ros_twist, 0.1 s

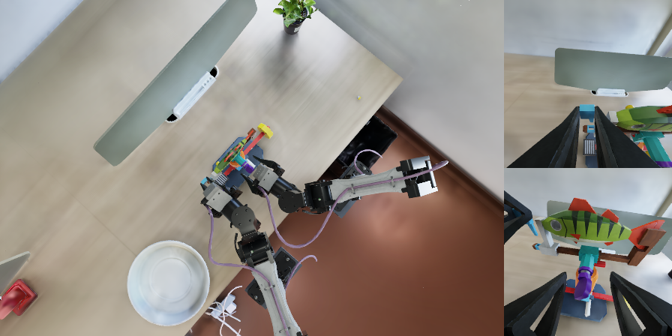R 307 -17 256, 97 8 -23, 11 -98 14, 58. L 366 104 304, 97 -5 -25, -2 -99 11, 18. Camera 240 50 1176, 7 -7 -100, -75 -66 0

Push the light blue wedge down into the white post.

right_twist: {linear: {x: 0.000, y: 0.000, z: 0.000}, angular: {x: 0.00, y: 0.00, z: 0.00}}
right_gripper: {position: 0.060}
left_twist: {linear: {x: 0.001, y: 0.001, z: -0.007}, angular: {x: 0.00, y: 0.00, z: 0.00}}
left_gripper: {position: 0.000}
